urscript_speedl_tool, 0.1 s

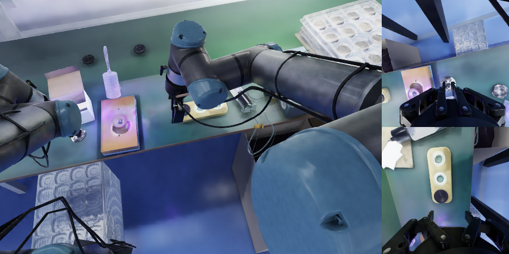R -85 682 461, -22 98 1, 15 4 -99, 87. L -393 685 387, 17 98 9, -99 17 2, 20. Camera 751, -3 86 50, 100 4 0

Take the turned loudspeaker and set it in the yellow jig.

speedl(in_tool([-0.046, 0.034, -0.007, 0.10, -0.38, 0.08]), a=5) # right
rq_move(0) # right
speedl(in_tool([0.007, -0.032, -0.018, 0.37, 0.06, 0.02]), a=5) # left
rq_move(255) # left
